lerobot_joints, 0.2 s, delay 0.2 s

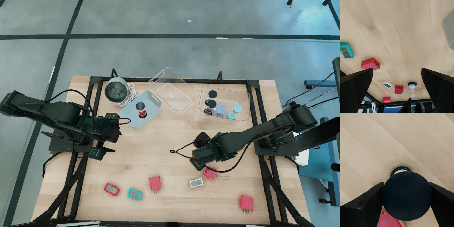R joints 21 99 73 -57 14 66, -69 -133 97, 20 18 -96, 67 -74 0, 45. L joints -13 55 53 -62 0 0, -53 251 175, -10 -41 -90, 97 -25 0, 69. Camera -262 24 935, 41 0 -91, 2 -100 1
{"right_j1.pos": 20.7, "right_j2.pos": 99.3, "right_j3.pos": 72.6, "right_j4.pos": -57.0, "right_j5.pos": 14.2, "right_j6.pos": 65.9, "right_grip.pos": 57, "left_j1.pos": -12.9, "left_j2.pos": 55.3, "left_j3.pos": 52.6, "left_j4.pos": -62.1, "left_j5.pos": 0.0, "left_j6.pos": 0.4, "left_grip.pos": 87}

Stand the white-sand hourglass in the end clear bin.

{"right_j1.pos": 16.6, "right_j2.pos": 92.2, "right_j3.pos": 75.6, "right_j4.pos": -66.3, "right_j5.pos": 13.7, "right_j6.pos": 61.8, "right_grip.pos": 0, "left_j1.pos": -12.9, "left_j2.pos": 55.3, "left_j3.pos": 52.6, "left_j4.pos": -62.1, "left_j5.pos": 0.0, "left_j6.pos": 0.4, "left_grip.pos": 88}
